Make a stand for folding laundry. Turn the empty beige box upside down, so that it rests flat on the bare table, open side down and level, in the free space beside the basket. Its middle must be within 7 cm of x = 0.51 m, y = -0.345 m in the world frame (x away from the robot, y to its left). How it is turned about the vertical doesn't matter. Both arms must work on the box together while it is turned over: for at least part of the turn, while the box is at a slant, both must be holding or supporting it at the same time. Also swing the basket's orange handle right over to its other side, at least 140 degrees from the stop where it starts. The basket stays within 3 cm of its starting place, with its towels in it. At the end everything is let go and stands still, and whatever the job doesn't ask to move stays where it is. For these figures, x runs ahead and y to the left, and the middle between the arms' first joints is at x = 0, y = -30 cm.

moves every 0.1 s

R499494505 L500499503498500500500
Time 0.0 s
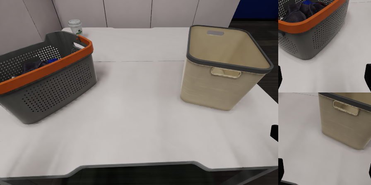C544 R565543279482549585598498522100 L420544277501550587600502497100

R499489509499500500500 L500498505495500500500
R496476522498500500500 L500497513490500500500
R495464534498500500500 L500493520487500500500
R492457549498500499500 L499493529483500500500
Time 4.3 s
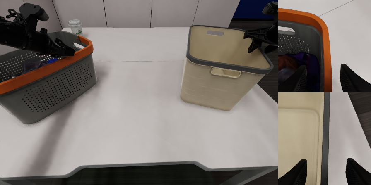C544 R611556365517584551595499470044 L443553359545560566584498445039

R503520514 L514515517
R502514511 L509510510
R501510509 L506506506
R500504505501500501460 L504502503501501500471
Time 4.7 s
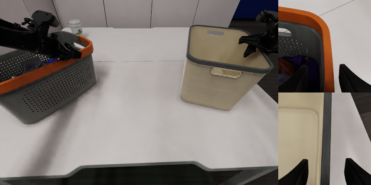C544 R612561368517584551595499470033 L445558362545560566584498445030

R499501503501500501460 L503499501501501500471
R498499501501500501475 L503498500501501501485
R500499500500500500493 L502498500
R501501499499498498494
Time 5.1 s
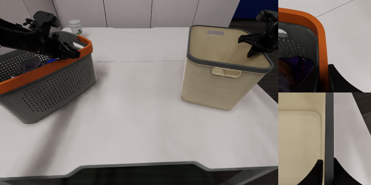C544 R611561369515584552595502469007 L446558362545560566583498445010

R501500499499498498494 L500498501
R501499499 L500496501500500499500
R501498499 L500493501499500498500
R500494499 L498485502496500494500
R501491499 L497477502493501490500
R501487498 L495469503491501486500
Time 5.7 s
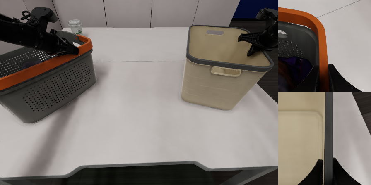C544 R611559370515584553595502469006 L446554363549560563584488447010

R502484497 L492464504489501484500
R502483497 L488463507489501484500
R502481496 L486462508490502484500
R502481496 L485466508492502486500
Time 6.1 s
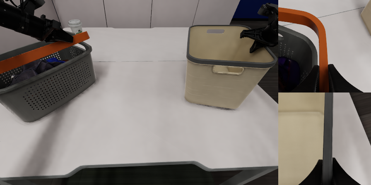C544 R611556370515584552596500471005 L442545366561559554579462451010

R501482496 L485469507494502488500
R500484497 L489475504497501493500
R499486498 L492480502500501496500
R499487498502503502496 L496483501
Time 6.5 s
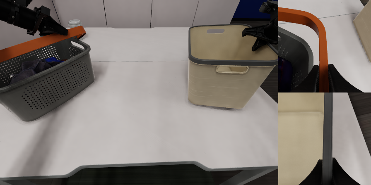C544 R612554369516585551596498473005 L439542368566557549575451455010

R499489499502503502496 L497485500503501500500
R499489499502503502496 L498486500504501501500
R499489499502503502496 L498487499504501501500
R498489499502503502496 L498487499504501501500
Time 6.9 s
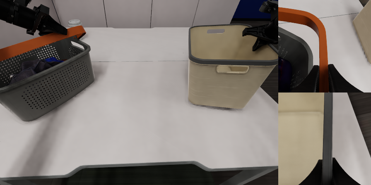C544 R612554369516585550596498473005 L439541368567557549575450456010

R499490499502503502496 L498487500504501501500
R499491500503502502496 L498488500504501501500
R499491501503501501496 L499489500504501501500
R499492502 L500491500504501501500
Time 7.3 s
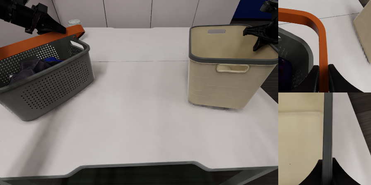C544 R612554368516586549596498471005 L438540369567556549575451455011

R499492502 L501492500503501501500
R499494502 L501493499503501501500
R499496502 L501494499
R499497502 L502495500
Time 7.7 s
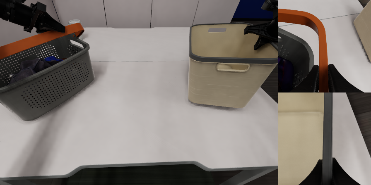C544 R612552368517585550596498471005 L438539368566556550575452454011

R500498502 L502497500
R500499502
R500499502
R500499502
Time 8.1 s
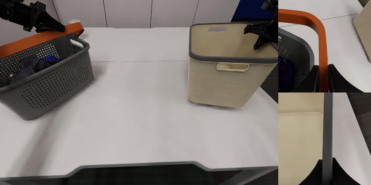C544 R611552368516585550596499471005 L438539368566556550575453453011

R500499502
hold
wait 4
R497501500 L504499498499500497500
R494501500 L507498496497500496500
